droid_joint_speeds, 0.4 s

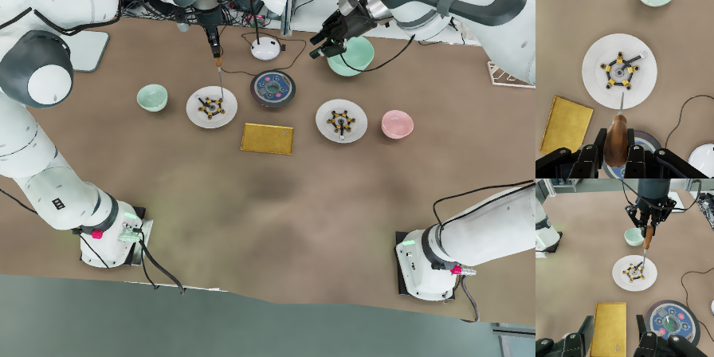R joints 34 -5 -1 -118 50 128 -84, 452 -86 419, -2 71 -71, 100 2 0, 49. L joints -42 11 12 -104 -3 114 -138, 529 221 302, 0 -1 -100, 94 34 0, 24. Camera -230 -12 1044, 40 3 -92, 9 -100 1

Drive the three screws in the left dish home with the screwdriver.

[0.00, 0.00, 0.00, 0.00, 0.00, 0.00, 0.00, 0.45, 0.01, 0.00, 0.00, -0.01, 0.00, 0.01, 0.02, 1.00]
